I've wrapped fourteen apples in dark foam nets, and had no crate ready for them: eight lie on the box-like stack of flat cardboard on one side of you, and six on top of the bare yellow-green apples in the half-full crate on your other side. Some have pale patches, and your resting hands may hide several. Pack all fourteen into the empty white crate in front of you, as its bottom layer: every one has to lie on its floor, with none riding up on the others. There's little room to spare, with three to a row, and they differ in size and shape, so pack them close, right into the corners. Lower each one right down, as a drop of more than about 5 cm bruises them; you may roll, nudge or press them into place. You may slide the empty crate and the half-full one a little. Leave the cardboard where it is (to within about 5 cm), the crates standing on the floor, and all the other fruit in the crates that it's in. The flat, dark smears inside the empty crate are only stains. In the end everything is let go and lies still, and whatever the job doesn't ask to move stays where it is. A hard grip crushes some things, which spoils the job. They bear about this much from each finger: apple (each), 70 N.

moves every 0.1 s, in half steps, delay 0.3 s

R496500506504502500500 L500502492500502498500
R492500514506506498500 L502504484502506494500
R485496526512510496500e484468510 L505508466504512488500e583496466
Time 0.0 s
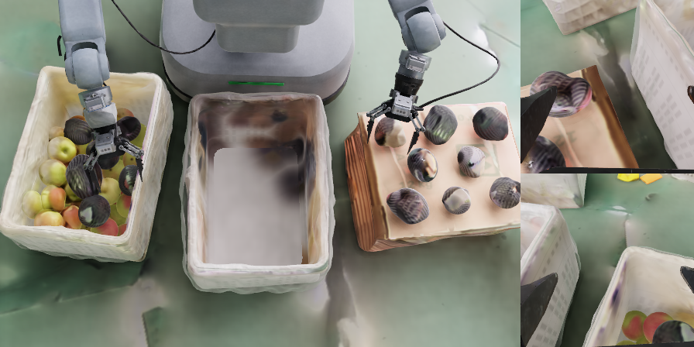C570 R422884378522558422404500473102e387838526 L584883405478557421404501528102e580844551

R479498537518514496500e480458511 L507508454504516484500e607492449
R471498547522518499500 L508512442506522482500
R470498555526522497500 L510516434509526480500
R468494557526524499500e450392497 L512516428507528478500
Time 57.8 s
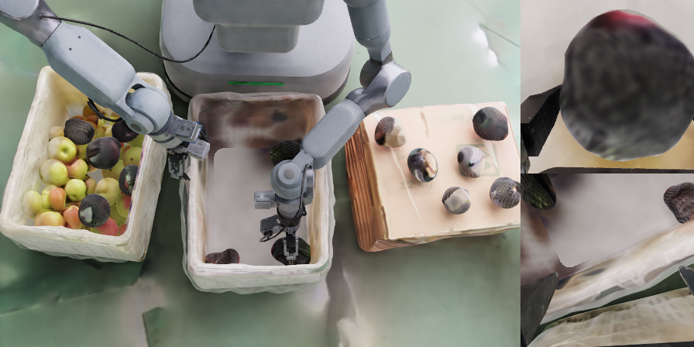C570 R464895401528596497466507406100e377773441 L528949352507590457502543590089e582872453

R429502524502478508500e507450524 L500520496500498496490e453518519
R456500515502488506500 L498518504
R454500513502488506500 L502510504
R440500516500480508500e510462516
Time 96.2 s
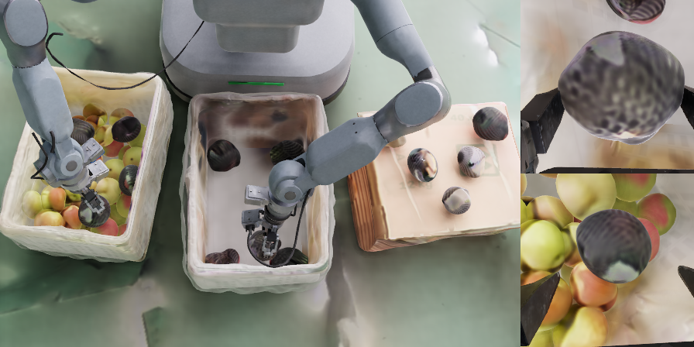C570 R392923382499600495571497430099e384771432 L508931354482593469501532595083e592812406

L500546494496496500490
L500542492496496500490
L498540494496496500490e470512493
L498532494496496500490e470502491
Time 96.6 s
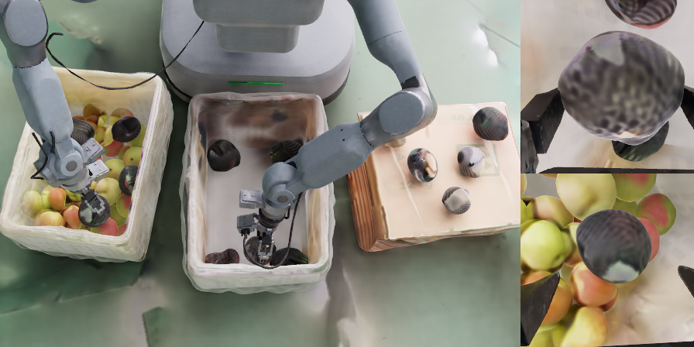C570 R392923382499600495571497430099e384771432 L505943353483592464497536593083e585818405

L502524494
L506518492496498498490
L504518496
L502516500e482498494
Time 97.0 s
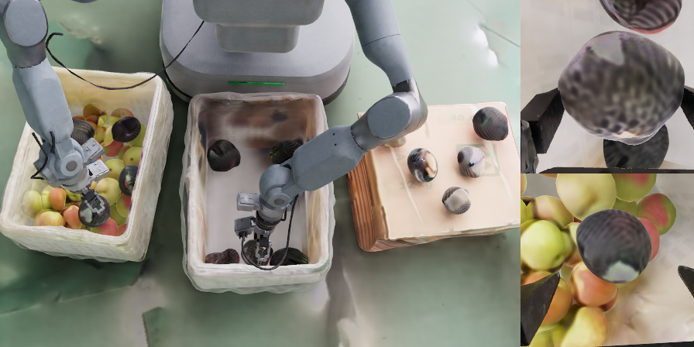C570 R392923382499600495571497430099e384771432 L504949352483591462495538592083e581821404

L502514498498498500490e480494491
L504512494
L506514492
L504512494498498498490
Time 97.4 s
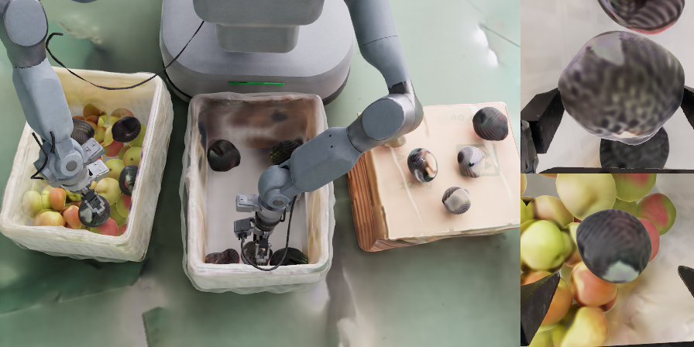C570 R392923382499600495571497430099e384771432 L503952352483590461494539592083e578822404

L504508498
L504504500e492496496
L506502498e494494496
L504500496
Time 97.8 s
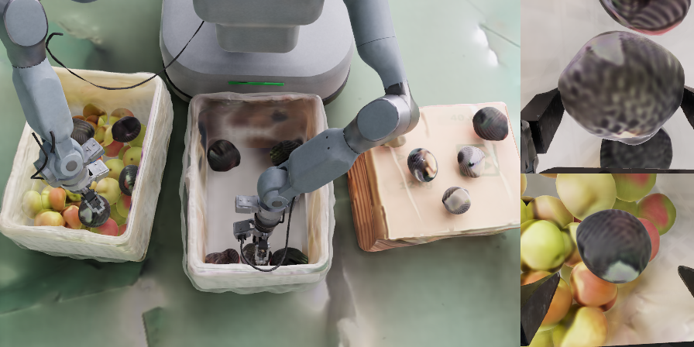C570 R392923382499600495571497430099e384771432 L503954351483590460494540592083e576822403

L504500496
hold
hold
hold
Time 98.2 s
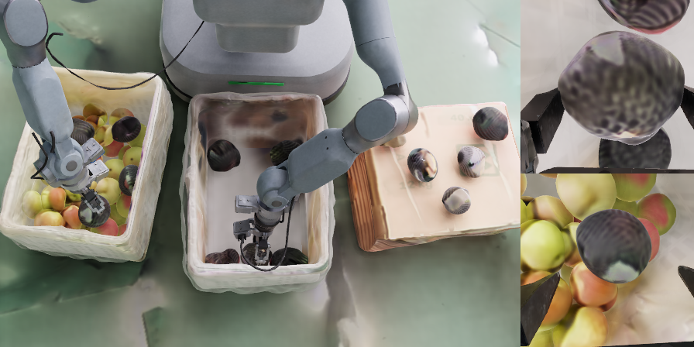C570 R392923382499600495571497430099e384771432 L503954352484590460494540591083e576822403

hold
hold
hold
hold
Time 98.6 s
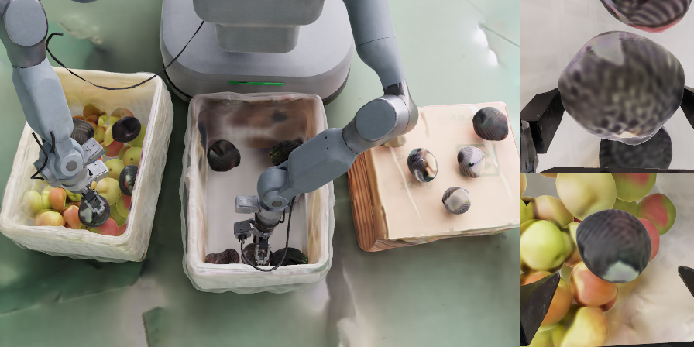C570 R392923382499600495571497430099e384771432 L504954351484590459494540591083e576822403

R500504498 L498504500
R500508498 L498506500
R500510498502500502500 L500508502
R502510498 L500508504
R504510496502498502500 L500508504
R502508500 L498506504e488494496
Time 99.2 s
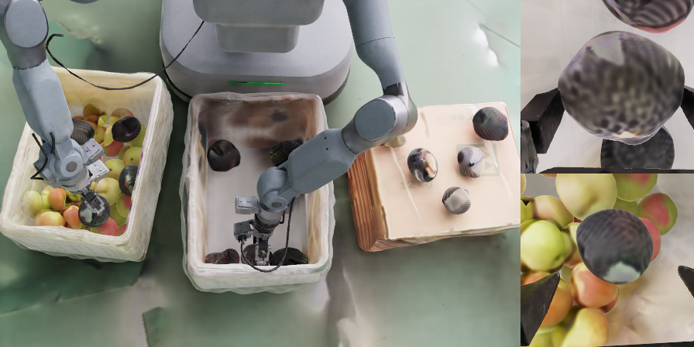C570 R392924382498600495571497430099e384772432 L503955351484590459494540591083e575822403

R502508498502500502500 L500508504e486492494
R502510498 L500508500
R502510496502500504500 L502508498
R502508498 L500506500
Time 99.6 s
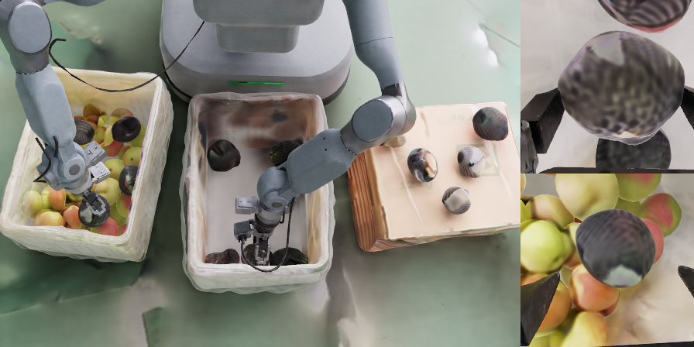C570 R392926382497600496571499430099e385773430 L503956352484590459493540591083e574822403

R504508498502500502500 L500508504
R502510500504500502500 L500510504
R502512498 L500512504
R504508496 L500508504
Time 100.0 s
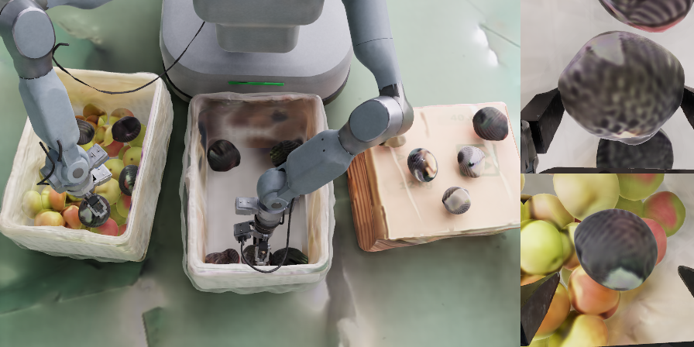C570 R392928382495600497571501430099e387774428 L503957351484590459493540591083e573822402

R502508498502500502500 L500508504
R504510498 L500510504
R504510498 L500512504
R502508500 L498508504
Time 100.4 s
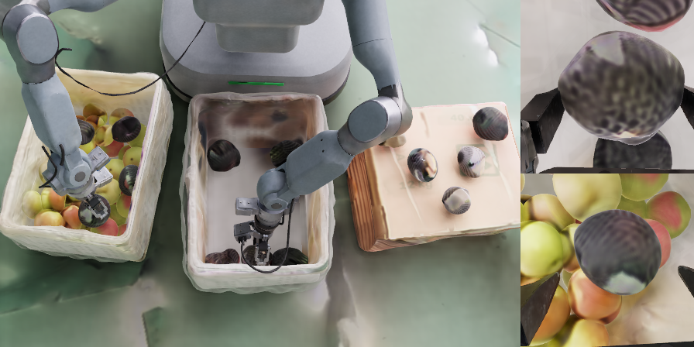C570 R392930382494600499571503430099e388776426 L503958351484590459493540591083e572823402

R502508498502500500500 L498506502
R502510498 L498508502
R502510498 L500510504
R502510498 L500510504
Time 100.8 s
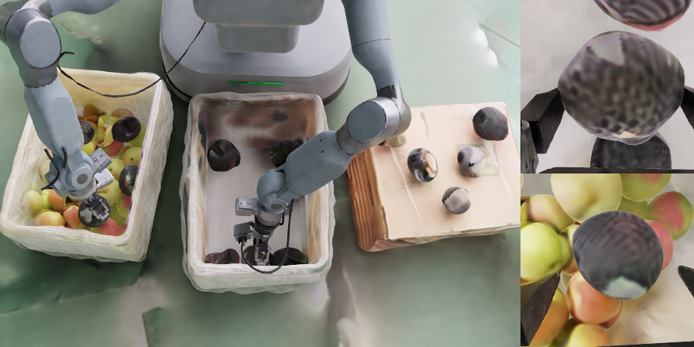C570 R392932382493600499571504430099e389777424 L503960351484590459493540591083e572824403

R504510498 L500510504
R504510498 L500508504
R504510500 L500510504
R502510498 L500510504
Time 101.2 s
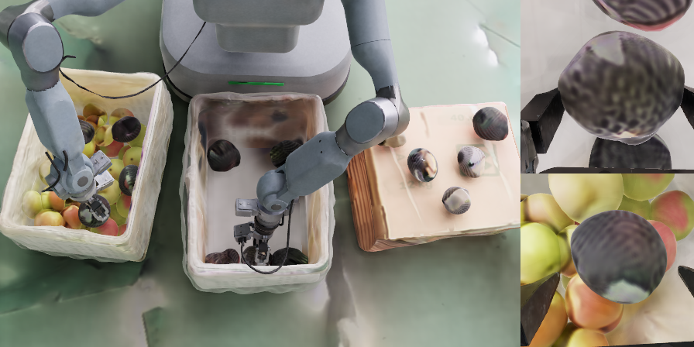C570 R392934382493600500571505430099e389779423 L503961351484590459493540591083e571825403

R502510498 L500508504
R502510498 L500508504
R504512498 L498510504
R504508498 L498510504
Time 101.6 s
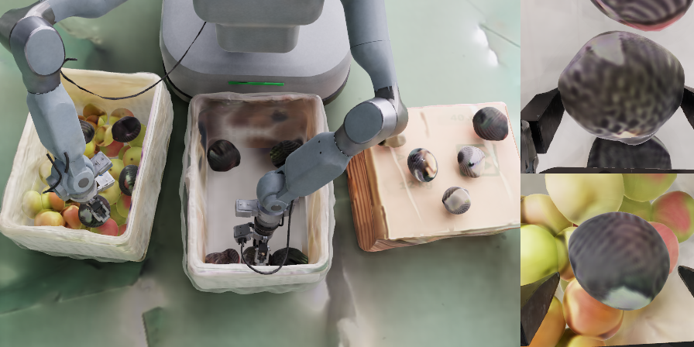C570 R392936382493600500571505430099e390781422 L503962351484590459493540591083e571826403

R502508498 L500510504
R502510496 L500510504
R502512498 L500512504
R504510498e496512502 L500512504
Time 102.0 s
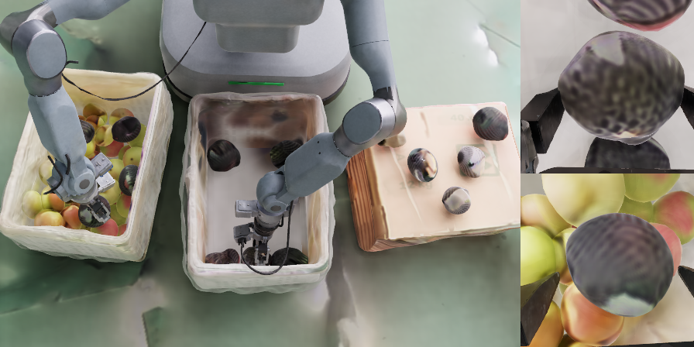C570 R392938382493600500571505430099e390782422 L503963351484590459493540591083e570827403

R502510498e496512502 L500512504
R500512500 L500512504
R498512500 L500514506
R500512498 L500512504
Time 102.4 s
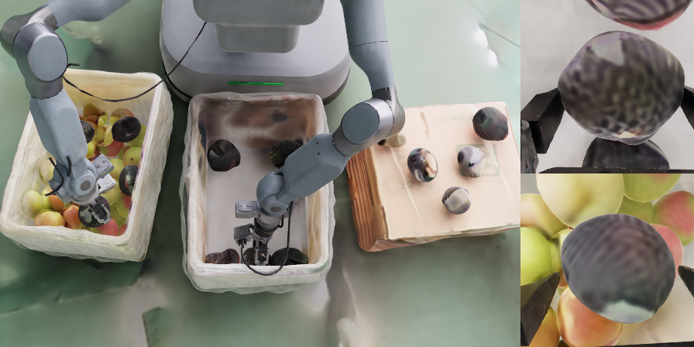C570 R392940381493600500571505430099e390784421 L503965351484590459493541591083e569828404

R502510498 L500512504
R504510498 L500512502
R504512498 L502510502
R502512496 L504508500
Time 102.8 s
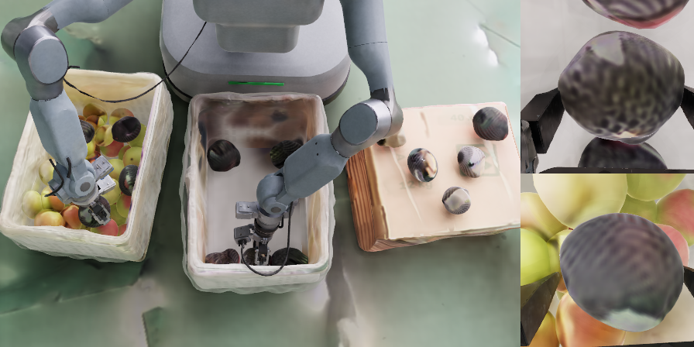C570 R391942382493600500571505429099e390786421 L503967351484590459493540591083e569829404

R502510498 L504506496
R502510498 L504506496e508512506
R504510498 L502506498e508512506
R504508498 L502506500
